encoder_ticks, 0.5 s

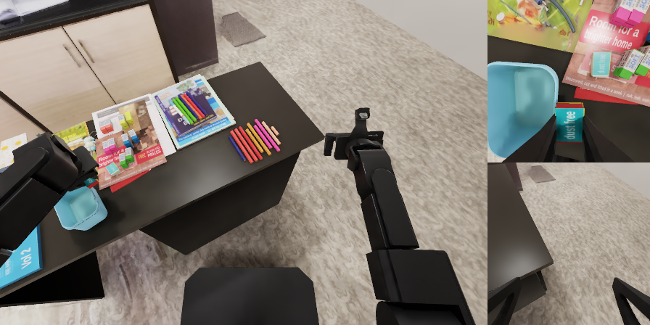R joints -6 8 -1 -85 -1 -1 34, 606 -278 97, 84 -11 -54, -5 -99 12, 99. L joints 10 -45 -23 94 53 63 -70, 468 435 97, 15 15 -98, 69 -72 0, 25. Torso joints 0. Base. Camera 219 26 615, 50 0 -87, 0 -100 0
1985,2139,2037,1079,2039,2038,2432,99,2160,1535,1785,3118,2647,2761,1257,25,0,0,0,2048

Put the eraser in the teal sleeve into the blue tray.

1985,2139,2037,1079,2039,2038,2432,99,2100,1494,1846,3120,2711,2691,1293,12,0,0,0,2048
